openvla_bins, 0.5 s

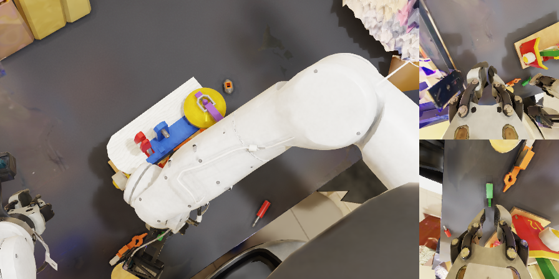R -91 176 946, -6 37 93, -89 -45 12, 19. L -316 114 822, -13 -24 96, 97 -24 7, 0. Camera 1001, 0 -27 -96

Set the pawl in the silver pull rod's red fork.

127 131 137 128 128 128 38 128 128 128 128 128 128 0
